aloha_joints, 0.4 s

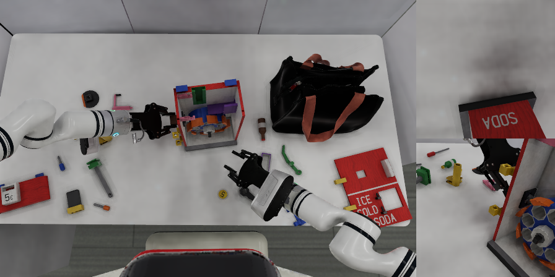R joints -2 86 -144 -104 -155 -11 -192, 287 -76 99, 52 62 -59, 84 -49 24, 35. L joints -50 -78 171 63 -2 28 -227, 398 91 100, 25 -68 -69, 96 12 23, 27. Camera 147 -11 866, 25 0 -97, -1 -100 0
[-0.876, -1.365, 2.983, 1.100, -0.035, 0.487, -3.962, 0.45, -0.034, 1.510, -2.511, -1.819, -2.710, -0.186, -3.352, 0.59]

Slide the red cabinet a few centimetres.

[-0.875, -1.344, 2.983, 1.120, -0.035, 0.489, -3.965, 0.69, -0.040, 1.521, -2.475, -1.890, -2.706, -0.317, -3.323, 0.60]
